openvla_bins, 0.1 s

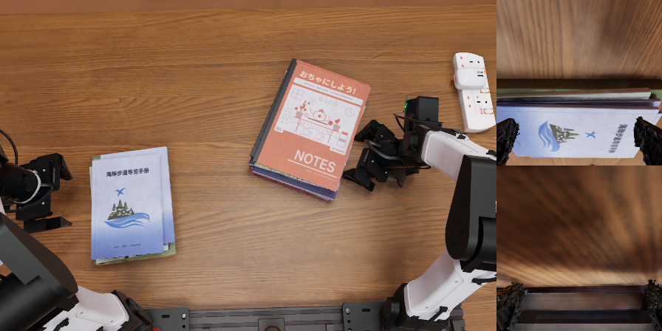R 234 -21 938, -53 4 84, -40 87 -29, 89. L -358 68 817, 24 28 93, -13 -94 32, 89. Camera 897, 0 -32 -95

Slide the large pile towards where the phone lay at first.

128 128 129 128 129 128 255 128 128 128 128 128 128 255
